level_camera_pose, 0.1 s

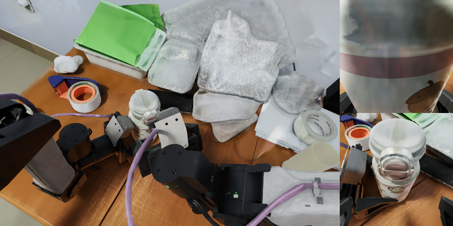R 18 425 212, -39 46 79, 88 -5 46, 89. L -28 529 278, 82 13 55, 56 -1 -83, 75. Camera 564, 8 84 54, 100 -10 0
R504606303461546579588495546089 L493632320582513555556499417075

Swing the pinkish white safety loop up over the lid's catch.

R504604304462543582590498543090 L493632320582513555556499417034
